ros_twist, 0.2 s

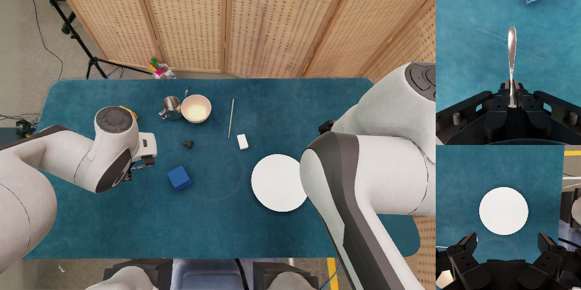R 335 -256 325, 2 0 -100, -100 1 -2, 85. L 366 281 122, -4 26 -96, -96 -26 -3, 5. Camera 162 -20 871, 36 1 -93, 3 -100 0

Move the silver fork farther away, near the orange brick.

right_twist: {linear: {x: 0.000, y: 0.000, z: 0.000}, angular: {x: 0.00, y: 0.00, z: 0.00}}
right_gripper: {position: 0.085}
left_twist: {linear: {x: 0.103, y: 0.098, z: -0.014}, angular: {x: 0.00, y: 0.00, z: 0.00}}
left_gripper: {position: 0.000}
